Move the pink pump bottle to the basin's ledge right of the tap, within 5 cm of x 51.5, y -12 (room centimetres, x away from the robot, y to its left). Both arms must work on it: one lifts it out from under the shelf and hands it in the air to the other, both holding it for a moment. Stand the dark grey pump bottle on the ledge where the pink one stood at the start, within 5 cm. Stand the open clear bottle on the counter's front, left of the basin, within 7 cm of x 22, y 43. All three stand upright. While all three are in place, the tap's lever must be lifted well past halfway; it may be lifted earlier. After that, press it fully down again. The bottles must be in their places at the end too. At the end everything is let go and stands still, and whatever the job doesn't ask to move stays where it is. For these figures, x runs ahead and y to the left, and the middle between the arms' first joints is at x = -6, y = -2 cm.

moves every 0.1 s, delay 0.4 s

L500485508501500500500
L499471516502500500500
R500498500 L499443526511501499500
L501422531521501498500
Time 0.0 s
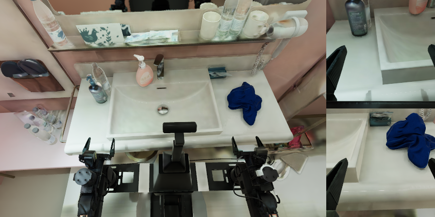C559 R591688324495504600600499505101 L429686321503501600600502497101

L509451543503504499500
L512492554481503501500
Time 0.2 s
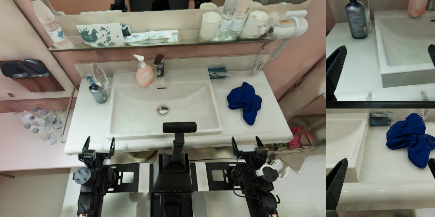C559 R591688324495504600600499505101 L429681323503499600600502497101

L525504560482507501492
L530496560493506500492
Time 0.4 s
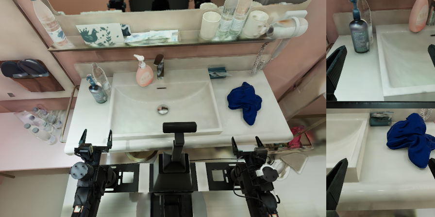C559 R591688324495504600600499505101 L428665329505483598600502496101

L536503559497508500488
L539510558498510500492
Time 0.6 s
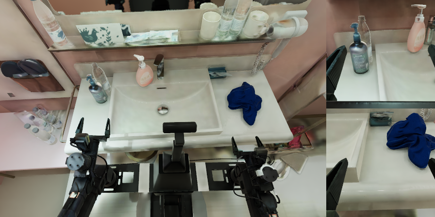C559 R591688324495504600600499505101 L430662339507494600600501493101

L538514558498510501488
L537514558499510501491
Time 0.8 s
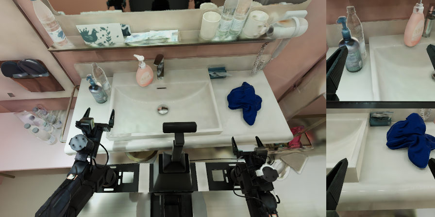C559 R591688324495504600600499505101 L435661350510499599599500490095

L537512559499511500487
L536512559499511500491
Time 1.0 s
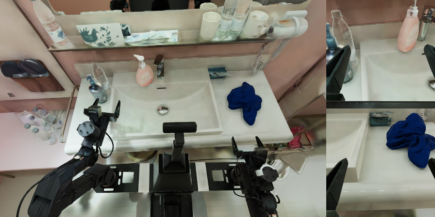C559 R591688324495504600600499505101 L442662362517499599599500483088

L529509554500510500489
L524507549500509500493
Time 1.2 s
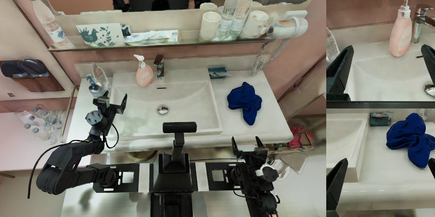C559 R591688324495504600600499505101 L448664373524499597597500476080

L515504535500506500493
L509503524500503500500
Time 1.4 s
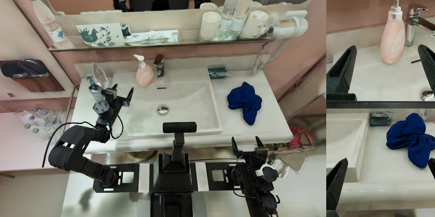C559 R591688324495504600600499505101 L456666384532500595595500468072

L504503512
L501500505
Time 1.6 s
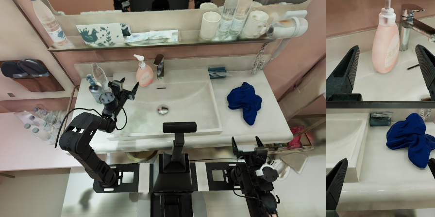C559 R591688324495504600600499505101 L461667394539500592592500461066

L500502501
L500502501
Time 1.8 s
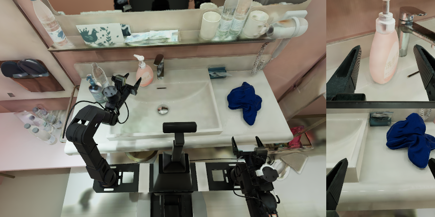C559 R591688324495504600600499505101 L463669399542500591591500458063

L500502501
L500502501
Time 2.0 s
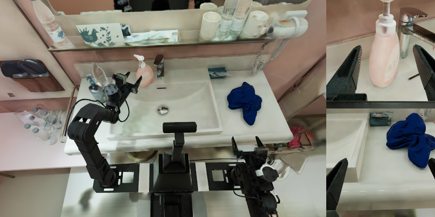C559 R591688324495504600600499505101 L463668400542499591591500458063

hold
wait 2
L505501511
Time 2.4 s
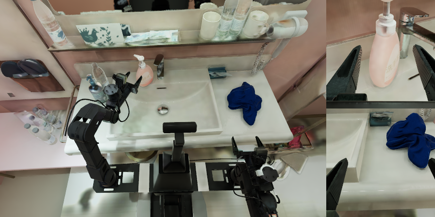C559 R591688324495504600600499505101 L463668400542500591591500458063

L510502521
L514503528500501501500
L517502530
L515500527
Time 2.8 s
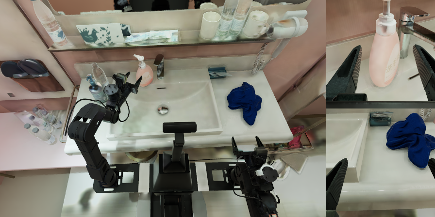C559 R591688324495504600600499505101 L463668401542500591591500458063

L514499523
L511499519
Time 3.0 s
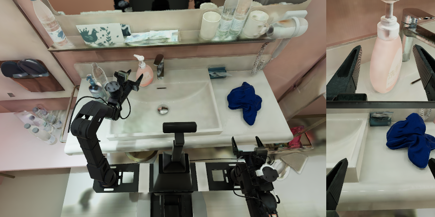C559 R591688324495504600600499505101 L465669407542500591591500458063

L510499516
L506499509501500500460
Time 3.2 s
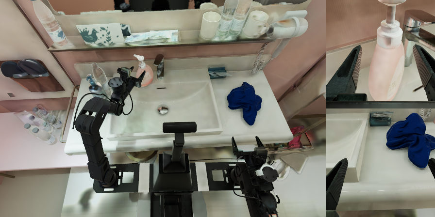C559 R591688324495504600600499505101 L468669412542500591591500458063

L503499503500500500460
L502499500500500500460
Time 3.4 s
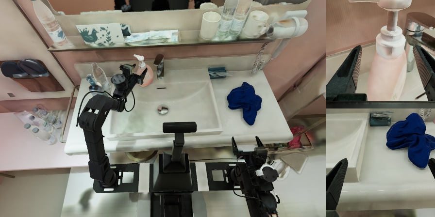C559 R591688324495504600600499505101 L470669416542500591591500458063

L501499500500500500466
L501499499500500501466
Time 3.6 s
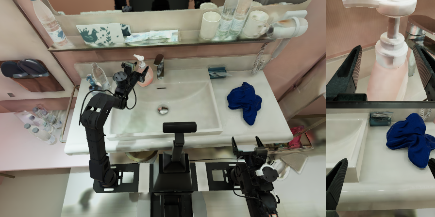C559 R591688324495504600600499505101 L471669419542500591591500458049

L501499499501500501466
hold
